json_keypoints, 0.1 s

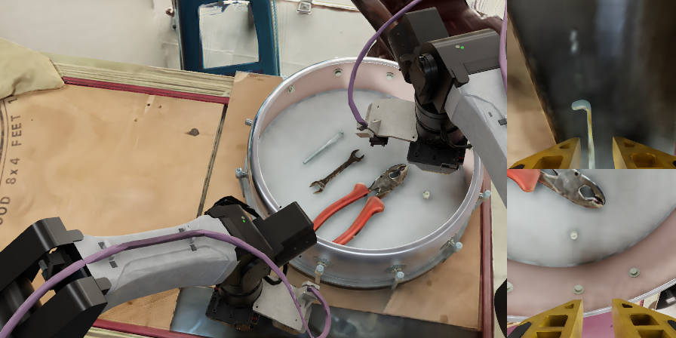R 421 -192 160, 19 -22 -96, 96 -15 22, 20. L 217 61 13, 0 1 -100, -98 18 1, 21. Camera -34 -10 888, 48 8 -87, 12 -99 -3
{"right": {"points": [398.5, -166.0, 274.8, 402.1, -188.8, 155.4, 440.1, -194.8, 164.2]}, "left": {"points": [217.9, 59.4, 132.8, 197.3, 64.2, 12.9, 237.5, 57.0, 12.7]}}

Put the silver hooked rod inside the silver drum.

{"right": {"points": [398.5, -166.0, 274.8, 401.7, -188.8, 155.3, 440.5, -194.8, 164.3]}, "left": {"points": [217.0, 59.2, 129.8, 206.6, 63.1, 9.9, 226.3, 59.6, 9.7]}}
